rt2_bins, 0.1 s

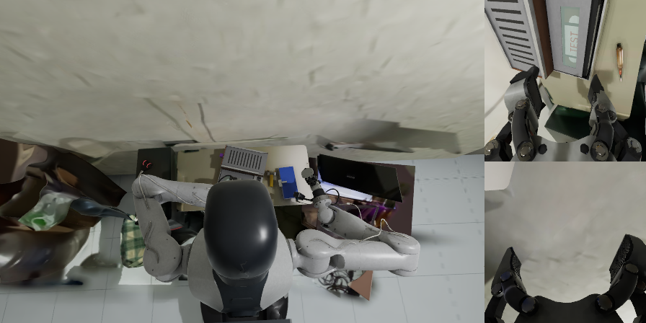R 361 -366 160, 95 16 -25, 12 57 81, 120. L 313 24 138, 41 -11 -91, -87 24 -42, 59. Camera 70 -22 1280, 31 0 -95, -5 -100 -2

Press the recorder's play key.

0 128 128 128 128 128 128 0 127 130 129 127 129 128 128
